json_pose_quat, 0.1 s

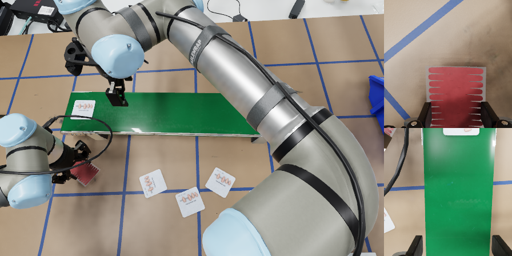R 560 189 211, -1 1 -100, 100 -6 -1, 82. L 387 376 41, 0 0 -100, 81 -59 0, 59. Camera 173 -22 811, 41 4 -91, -2 -100 -5
{"right": {"position": [0.560, 0.189, 0.211], "rotation": [0.006, -0.727, -0.687, 0.000], "gripper": 0.082}, "left": {"position": [0.387, 0.376, 0.041], "rotation": [0.001, -0.892, -0.451, -0.001], "gripper": 0.059}}

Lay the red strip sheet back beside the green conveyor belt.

{"right": {"rotation": [0.005, -0.726, -0.687, 0.000], "gripper": 0.083}, "left": {"position": [0.390, 0.480, 0.039], "rotation": [0.001, -0.847, -0.531, -0.001], "gripper": 0.049}}
